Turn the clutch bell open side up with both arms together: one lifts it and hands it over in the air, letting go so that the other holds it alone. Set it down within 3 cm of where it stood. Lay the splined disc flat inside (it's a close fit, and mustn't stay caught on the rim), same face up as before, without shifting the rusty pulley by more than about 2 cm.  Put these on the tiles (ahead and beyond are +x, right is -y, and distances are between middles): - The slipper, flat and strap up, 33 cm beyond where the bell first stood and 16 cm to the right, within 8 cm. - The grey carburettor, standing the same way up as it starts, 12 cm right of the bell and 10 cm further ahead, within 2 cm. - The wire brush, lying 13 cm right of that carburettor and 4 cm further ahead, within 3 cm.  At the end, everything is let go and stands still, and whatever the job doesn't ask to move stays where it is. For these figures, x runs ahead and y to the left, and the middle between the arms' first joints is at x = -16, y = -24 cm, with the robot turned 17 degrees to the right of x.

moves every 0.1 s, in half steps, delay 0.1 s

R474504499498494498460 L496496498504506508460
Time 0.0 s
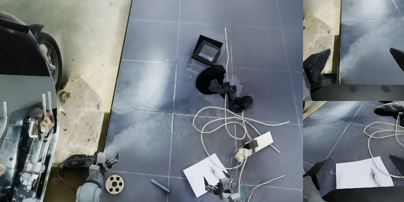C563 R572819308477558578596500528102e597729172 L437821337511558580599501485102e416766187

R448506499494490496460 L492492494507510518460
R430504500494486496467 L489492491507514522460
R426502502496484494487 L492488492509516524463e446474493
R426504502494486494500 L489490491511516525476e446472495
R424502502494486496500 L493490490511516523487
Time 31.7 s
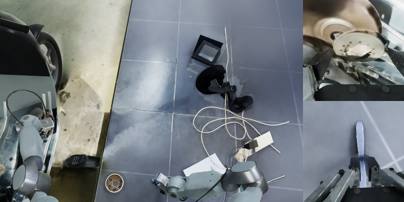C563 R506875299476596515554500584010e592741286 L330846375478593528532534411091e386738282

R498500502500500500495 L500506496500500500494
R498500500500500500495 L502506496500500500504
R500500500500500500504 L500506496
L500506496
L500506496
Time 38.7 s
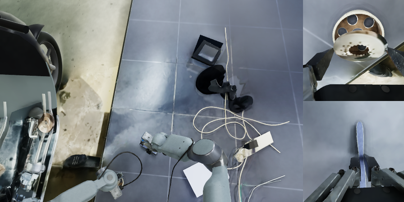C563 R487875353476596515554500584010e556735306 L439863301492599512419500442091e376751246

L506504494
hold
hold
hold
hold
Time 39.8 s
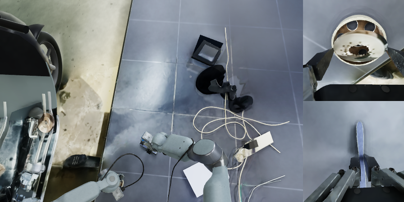C563 R488875353476596516554500584010e556735306 L440867300492599512418500442091e378753247

L498516502
L500510500
hold
hold
hold
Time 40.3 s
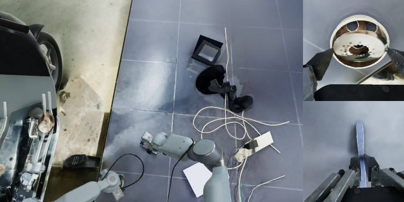C563 R488875353476596516554500584010e556735306 L439869301492599512418500442091e379754247

hold
R500500500500500500527 L500500500500502500514
R500500500500500500527 L500500500500502500511
R500500500500500500519 L500500502500500500509
R500500500500500500505
hold
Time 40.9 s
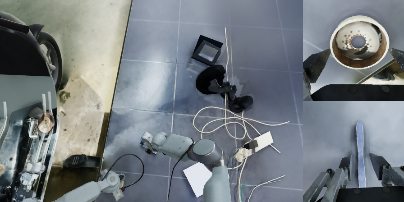C563 R488875353476596516554500584035e556735306 L439870300492599512418500443101e379753247

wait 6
R504484498 L498470498
R508470496 L496440498
R514450495 L476418499504494502500
R515440489 L456412494504486506500
R517448483500496504500 L447428489504484508500
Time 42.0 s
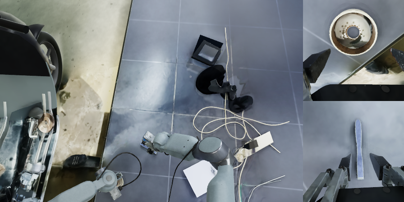C563 R492867352477596516554499584036e563730307 L433855299488599512422497438101e373748245

R515460481502494506500 L455442490504486506500
R519466481502494504500 L453450486502486506500
R513478485 L470468494502492504500
R513478487502494504500 L470468492502492504500
R523474483502492506500 L455458486502488506500e474456499
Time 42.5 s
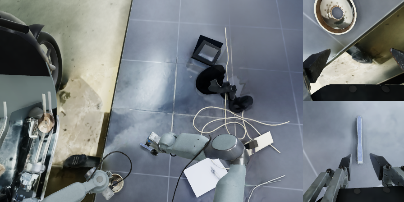C563 R495859347472595516550501586036e574723307 L422844298481597513429496430101e366738242

R535472478502494506500e540460498 L445452487502486508500e470448500
R517480485502496504500e520470503 L468468494502492506500
R525476479502492504500 L465470490502492506500
R539464472504490508500 L447462485502486508500
R552460465502492508500 L435462483502484508500
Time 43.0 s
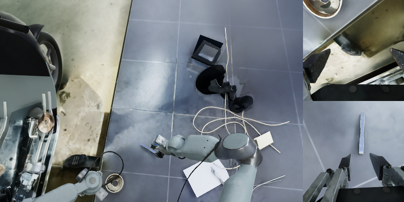C563 R504852343466593517545501589036e584715305 L409834295473596512438493422101e360729240

R544458460502490508500 L439468483502486508500
R542456462502488508500 L437476479503482510500
R544458462502490508500 L439480477505480510500
R546458463502490508500e566470454 L435484475505478512500
R544458462502490508500e563472449 L435488475503474514500
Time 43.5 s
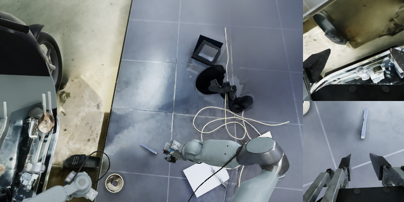C563 R515843334459590515537501593036e599706297 L394828291464593510452491413101e356719236

R542456468505492510500 L435494475503474514500
R540456466505490510500 L431498476505476514500
R546460461502490508500 L428504474505476516500
R544458464502490508500 L430506474505476514500
R546458465502492508500 L430508470503476514500
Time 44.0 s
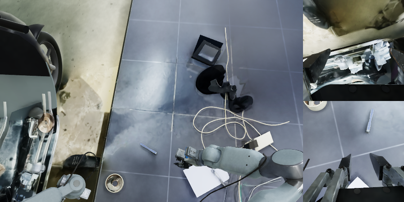C563 R527833325451586514528501596036e613698284 L377827285452587504474491404101e355715233

R546458467503492510500e548478427 L428508472503476514500
R540462470502492508500e540484430 L432512470503476512500
R535464478504494506500 L430512470503474512500
R515476489502496506500 L459508480502484508500
R504494496 L463506482502488508500
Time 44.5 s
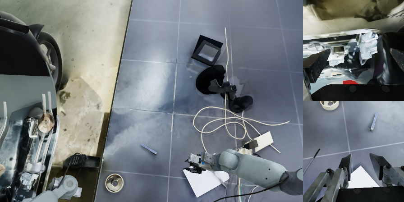C563 R537824317444582512521500598036e623693269 L361829279442582496495492400101e357720223

L459504482502486508500
L457506480502484508500
L473504489502490506500
L479504489500492504500
L479502491500492504500
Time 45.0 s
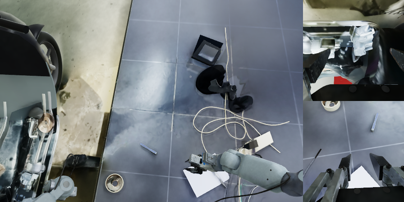C563 R538823317444582512521500598036e623693268 L353831276438578491507494400101e359725217

L477502491500494504500
L481502491500494504500e509514479
L484502493502494504500e509514481
L488502493e507510486
L485502491500496502500
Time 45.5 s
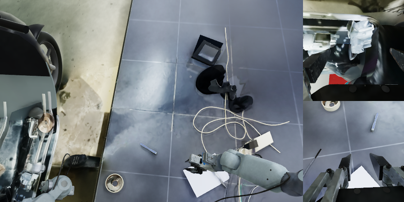C563 R538823317444582512521500598036e623693268 L349831274437577489512495401101e360727215

L486502493500494504500
L492502494
hold
hold
hold
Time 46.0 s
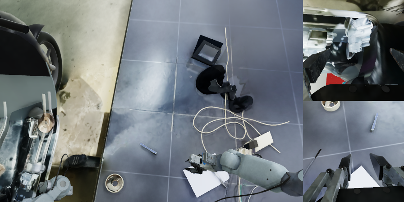C563 R538823317444582512521500598036e623693268 L347831273436576487514496401101e361728214

L496504498502498502478
L494510496504494502478
L492512492504492502483
L490510495504492502495
L494508494502494502500
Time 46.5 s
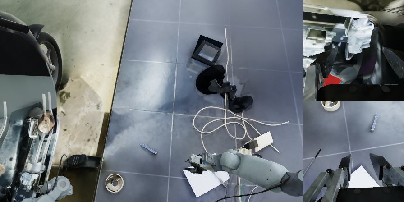C563 R538823317444582512521500598036e623693268 L345833273436575487518499402079e363731211

L492508496502494502500
L492510496504494502500
L490510495504494502500
L492512494504494502500e529534472
L490510497504492502500e534540470
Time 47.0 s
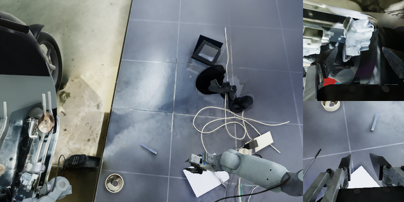C563 R538823317444582512521500598036e623693268 L343836272435575487523503403079e367737208

L491514490504490502500
L488508497504494504500
L492510496e537536472
L490510499e544542468
L491514490
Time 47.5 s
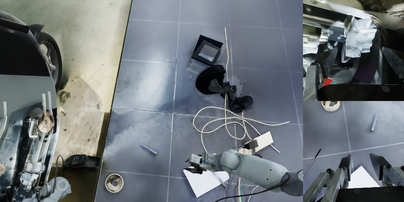C563 R538823317444582512521500598036e623693268 L342838271435574486527505404079e373744203

L486508497
L488510497e535528482
L490512495e545538478
L492514492
L488510497
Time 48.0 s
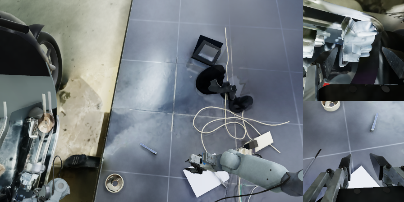C563 R538823317444582512521500598036e623693268 L339842270435574485528505404079e382751199

L490510497e532524490
L490510499e541530488
L490512497
L486508499
L488510499
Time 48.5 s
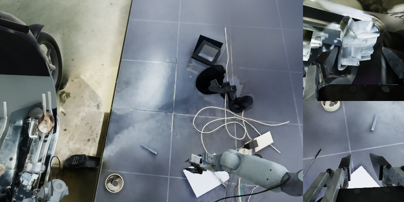C563 R538823317444582512521500598036e623693268 L336844269435574485527505404079e388756197

L490512499e528520496
L490512499e534524494
L492512496
L490502501
hold
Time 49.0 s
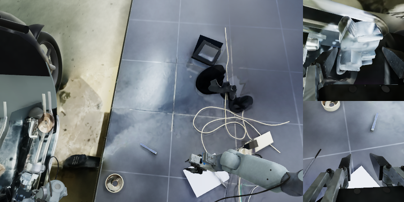C563 R538823317444582512521500598036e623693268 L334847269435574485528505404079e391758197

hold
hold
L500500500502498500460
L500500500502498500460
L500500500500500500460
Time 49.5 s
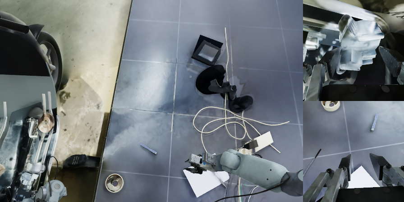C563 R538823317444582512521500598036e623693268 L334847269435574485528506404061e391758197

L502502500500500500460
L502502500500500500460
L502500500500500500460
L500500500
L500502500
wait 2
L514474501
L526448503
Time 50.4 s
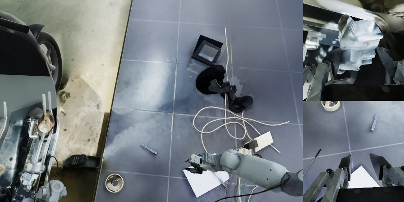C563 R538823317444582512521500598036e623693268 L336846268435575484529505404062e392758196

L539442512502510502490
L549452517502518502490e516494469
L565470513500518500490e528504470
L567476514502516500490
L563478521502516500490
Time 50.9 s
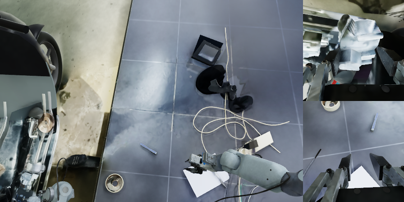C563 R538823317444582512521500598036e623693268 L348837271434575491518505402062e394757191

L565482523500514500490
L562486529502520502490e561528485
L560492533502524500490
L552492537500528500490
L554494541502530500490e521506489
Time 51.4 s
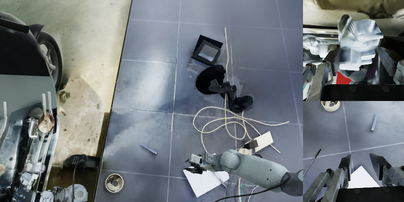C563 R538823317444582512521500598036e623693268 L364835277434575504500505400062e402760187

L552494543502528502490e532510490
L558500539500526500490
L555498547500528502490
L553498549502528502490e520510501
L553498547502526500490e528512498
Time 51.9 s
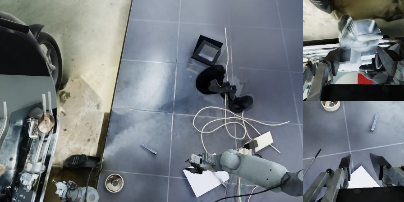C563 R538823317444582512521500598036e623693268 L380835290437575523471505404062e406762187

L556500541500526500490
L553496545502526502490
L555498545502528502490
L555500545502528502490e512508503
L554502541500526500490e516510503
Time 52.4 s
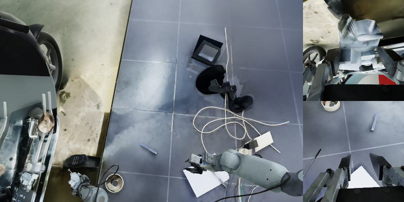C563 R538823317444582512521500598036e623693268 L395837300445575538449506414062e408763188

L556506537500526500490
L552502541502528502490
L554506539502524502490
L554504539502522502490
L558506537500520502490
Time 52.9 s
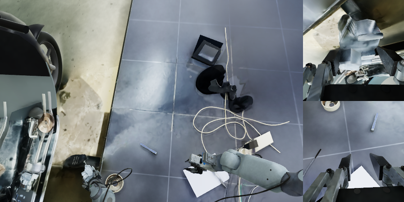C563 R538823317444582512521500598036e623693268 L411839309456575549431506428062e408766192

L556508537500518502490
L558508537502518500490
L558508537502518500490
L558510535502518502490
L558510535502518502490
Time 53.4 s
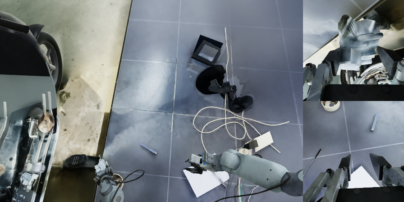C563 R538823317444582512521500598036e623693268 L427843318465575556420506441062e410769199

L560514531500518502490
L560512533500518502490
L560512533502518500490
L558512533502518500490e496510540
L558514531500518502490e496510544
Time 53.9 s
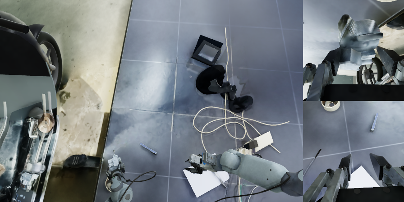C563 R538823317444582512521500598036e623693268 L442847324474575561412506454062e412772205

L558512533502518502490
L560512533502518502490
L558512531502518502490
L531504522502510500490
L517516515502506500490e495502526
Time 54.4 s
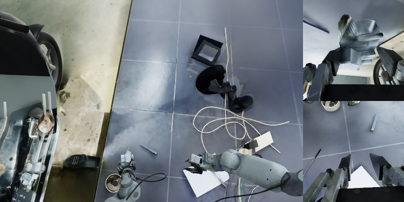C563 R538823317444582512521500598036e623693268 L457851331483575564405506468062e414775214

L517528515500506502490e496504530
L515526513
L507522510
L500520506
L496516504e491498513
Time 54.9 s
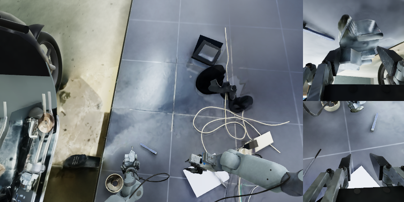C563 R538823317444582512521500598036e623693268 L461859332485575564404506471062e414776219

L496512506e489498515
L494510508
L496506506
L498504504
L500506506
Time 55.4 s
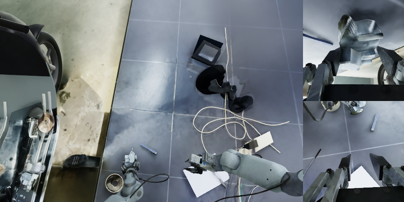C563 R538823317444582512521500598036e623693268 L461862332485575564404505471062e414776221

L498506506
L496500506e490498509
L496496508e488498509
L494494508
L496494506
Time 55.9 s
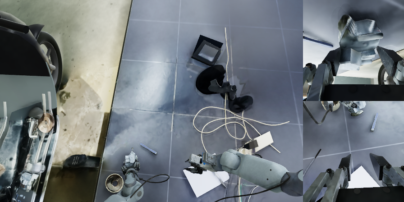C563 R538823317444582512521500598036e623693268 L461864333485575564404506472062e414776223

L496494504
L496494504
L498494504
L498496504
L498498504
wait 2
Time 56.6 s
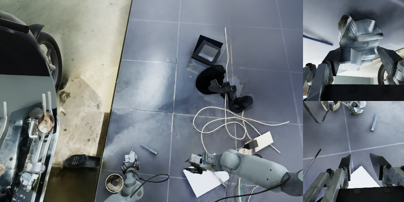C563 R538823317444582512521500598036e623693268 L461863333485575565404506471062e413776223

hold
hold
L500500500500502500530
L500500500500502500530
L500500498500500500526
L502504494500500498509
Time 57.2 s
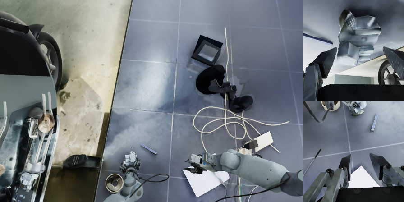C563 R538823317444582512521500598036e623693268 L461862334485574565404506472089e413776223

L502504494
L500504496
hold
hold
L505478478
L508456460
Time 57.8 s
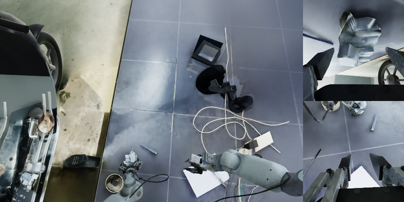C563 R538823317444582512521500598036e623693268 L461862333486574565404506472090e412776222

L500442454500498498500
L484438457502494496500
L469456476501480488500
L464478494501470480500
L446486509503466480500
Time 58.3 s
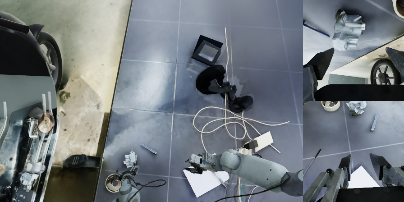C563 R538823317444582512521500598036e623693268 L456851324483576563408512462090e408773213

L436492509501466480500
L433492512501466480500
L429490514503466482500
L429492514503466482500
L431494512501466482500e494496494
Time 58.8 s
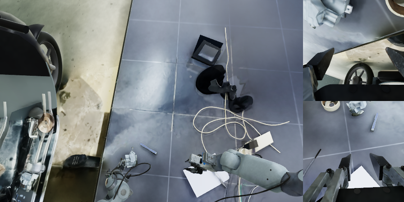C563 R538823317444582512521500598036e623693268 L438849326478579558430529434090e408772208

L433498512501466482500e496498496
L433500514503466482500
L433506512503466482500
L434514508501466480500
L434520508501468482500
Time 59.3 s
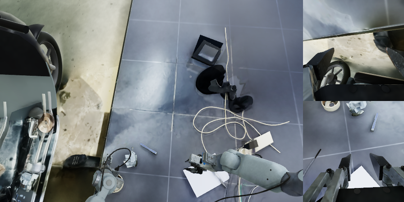C563 R538823317444582512521500598036e623693268 L422850329477582551460540418090e409772207

L432524508501470484500
L434532508501474486500
L434536510501478490500
L440546505499480490500
L442548505499480490500e493504522
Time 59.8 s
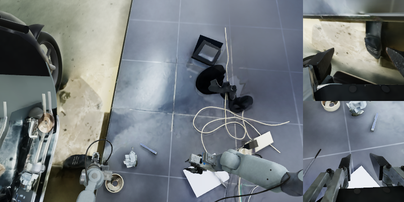C563 R538823317444582512521500598036e623693268 L407858331477585547484545412090e411773209

L444552505499480490500e493504524
L444554505500482492500
L450558503500482492500
L454560500499482490500
L454560502499482490500
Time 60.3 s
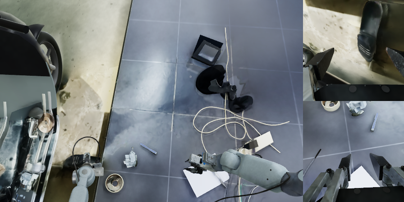C563 R538823317444582512521500598036e623693268 L394872333477587544503546411090e411774215

L450560503498482492500
L472538500498490494500e489500525
L476532499500492494500e487498521
L472536502500490496500
L470536500500490496500
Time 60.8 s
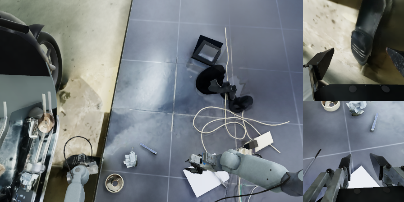C563 R538823317444582512521500598036e623693268 L385882333478588541515545412090e411775221

L486522501500494496500
L486518499498494496500
L488518503500494496500
L486518503
L490518499500496498500
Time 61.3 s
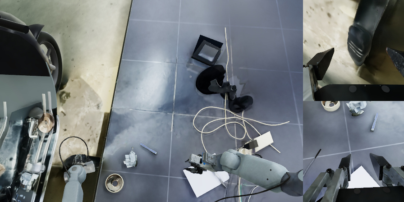C563 R538823317444582512521500598036e623693268 L382887334478589540520545413090e411776225

L492514500500496498500
L492512500500496498500e491498513
L494512502500496496500e489496513
L488512501
L494508500
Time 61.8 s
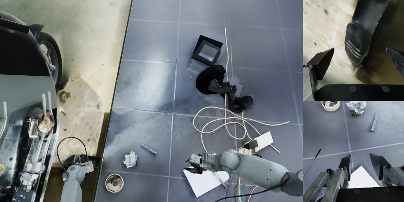C563 R538823317444582512521500598036e623693268 L379890334479589540524544414090e410775228

L498504498
hold
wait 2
L498518504500498500500
L494538508
L496552508
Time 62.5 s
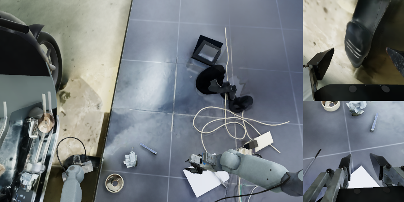C563 R538823317444582512521500598036e623693268 L378894335479589540525545414090e411775232

L492556506
L494536500
L494530500
L494532508
L497532510
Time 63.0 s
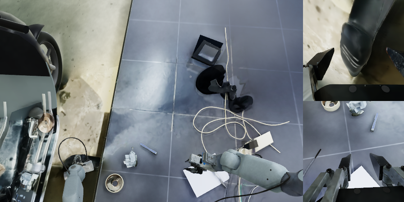C563 R538823317444582512521500598036e623693268 L376903338479589540525545414090e413775243

L498522502
L498520498
L498518502
L500518502
L500516502
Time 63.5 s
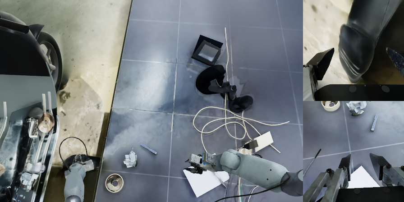C563 R538823317444582512521500598036e623693268 L375908340479589540525545414090e414773254

L500516500
L498516502
L500516500
L502510496
L502506492
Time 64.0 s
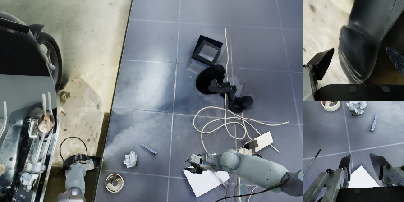C563 R538823317444582512521500598036e623693268 L375911341479589540525544414090e415770263

L502504496
L502502498
hold
hold
hold
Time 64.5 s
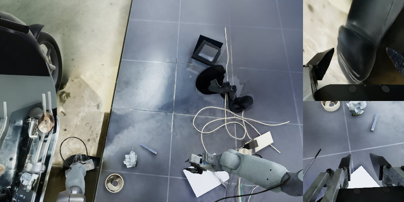C563 R538823317444582512521500598036e623693268 L375911341479589540525544414090e415769265

hold
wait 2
L500502498500498500460
L500502498500498500460
L500498502500500500460
L502502498500500498460
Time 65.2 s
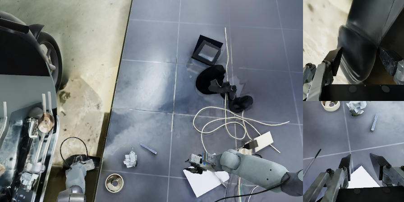C563 R538823317444582512521500598036e623693268 L375911341478589539525544414057e415769265

L500502496500500500460
L500502496500500500460
L500502496500500500460
L500502496
hold
